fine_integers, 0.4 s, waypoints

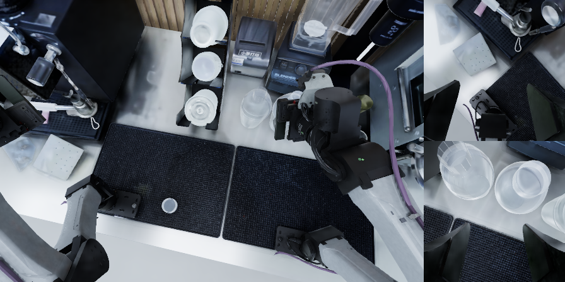R 297 -163 196, 72 28 -64, 35 -94 -2, 68. L 112 428 300, 49 53 -69, 73 -69 -1, 86. Camera 17 -15 740, 31 7 -95, 21 -98 0
29652,-16259,19649,-26628,-4652,-12394,6832,11168,42844,30037,-24198,-10358,-10217,8644

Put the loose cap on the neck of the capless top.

25051,-11597,18817,-26800,-5999,-11251,6846,11780,42996,29816,-24312,-10207,-10408,8676
